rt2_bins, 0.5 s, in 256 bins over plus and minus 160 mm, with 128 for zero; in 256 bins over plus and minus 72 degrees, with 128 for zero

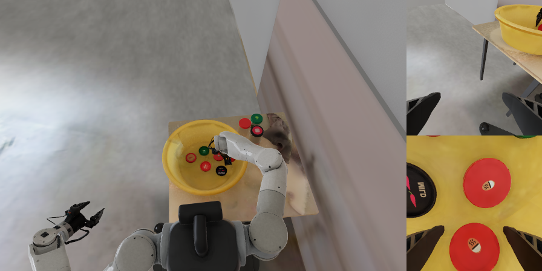R 531 -190 44, 16 -14 -98, 99 -4 17, 82. L 253 505 185, 70 -41 -58, -49 -87 2, 82. Camera -124 -9 1301, 55 -3 -84, -9 -100 -3

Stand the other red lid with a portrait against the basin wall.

0 147 163 133 175 140 88 0 128 128 128 128 128 128 0
